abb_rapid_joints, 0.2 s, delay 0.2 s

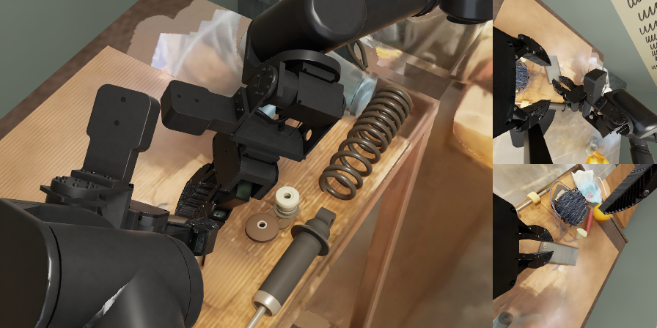R joints -74 -13 73 -94 -123 53 -66, 451 133 83, 41 35 -85, 65 -76 0, 24. L joints -106 80 -91 -121 60 44 -53, 421 207 202, 16 -65 -75, -97 -24 0, 85. Camera 83 561 885, 35 -53 -78, -84 -55 0
T_ROB_R: MoveAbsJ [-74.4,-13.5,72.8,-94.2,-122.6,52.6,-65.8], vmax, fine, tool0;
T_ROB_R: g_MoveTo 24.1;
T_ROB_L: MoveAbsJ [-105.8,80.3,-90.8,-120.8,59.6,43.7,-52.6], vmax, fine, tool0;
T_ROB_L: g_MoveTo 85.1;

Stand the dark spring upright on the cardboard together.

T_ROB_R: MoveAbsJ [-74.0,-17.5,71.8,-98.8,-124.2,53.3,-66.6], vmax, fine, tool0;
T_ROB_R: g_MoveTo 33.1;
T_ROB_L: MoveAbsJ [-105.5,78.9,-90.8,-123.2,62.7,45.4,-47.8], vmax, fine, tool0;
T_ROB_L: g_MoveTo 85.6;
